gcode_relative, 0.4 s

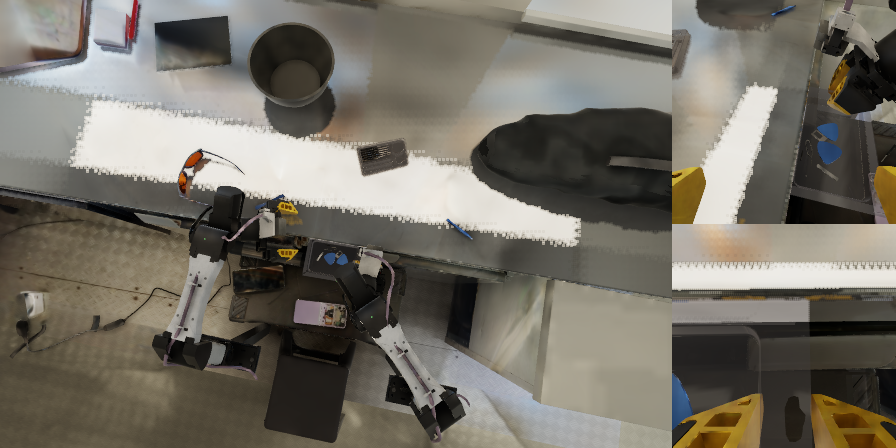R 343 -59 199, 56 1 -83, 3 -100 1, 25. L 384 146 309, 19 -90 -38, -97 -23 6, 93. Camera 276 11 1315, 15 3 -99, 20 -98 0

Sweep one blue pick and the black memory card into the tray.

T1 G91 G1 X0.0 Y0.0 Z0.0 A0.0 B0.0 C0.0 S23.2
T2 G91 G1 X0.0 Y-0.1 Z0.4 A0.0 B0.0 C0.0 S94.0
